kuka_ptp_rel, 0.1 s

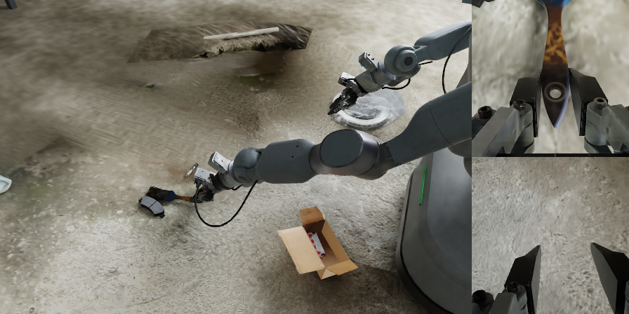R joints -81 36 4 116 65 -27 34, 371 -272 185, 57 5 -82, 9 -100 0, 40. L joints 20 -85 29 -18 -68 9 -18, 699 205 31, 64 11 -76, 18 -98 1, 21. Camera 261 808 993, 29 -63 -72, -91 -42 0

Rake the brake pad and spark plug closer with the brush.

R: GRIP(39.7)
L: PTP_REL {A1 -0.14, A2 -0.34, A3 -1.04, A4 0.58, A5 -0.91, A6 -0.43, A7 -1.58}
L: GRIP(0.0)
